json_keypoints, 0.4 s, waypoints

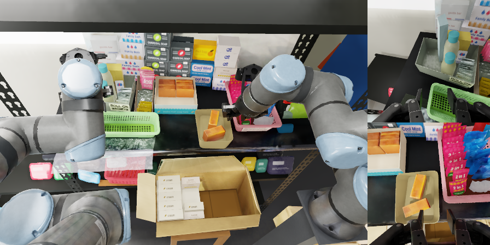R 292 -132 147, 39 1 -92, -9 -100 -5, 44. L 362 331 194, 61 22 -76, 24 -97 -9, 47. Camera -175 125 725, 62 -11 -78, -11 -99 6
{"right": {"points": [245.4, -132.9, 257.3, 294.5, -99.8, 148.1, 289.0, -163.3, 145.1]}, "left": {"points": [289.3, 304.3, 285.7, 370.3, 298.9, 191.2, 354.1, 363.6, 197.2]}}

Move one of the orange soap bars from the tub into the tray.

{"right": {"points": [268.6, -79.9, 223.9, 330.8, -61.5, 117.9, 314.8, -123.5, 117.2]}, "left": {"points": [322.6, 283.8, 251.9, 424.3, 277.5, 180.3, 408.1, 341.7, 182.4]}}
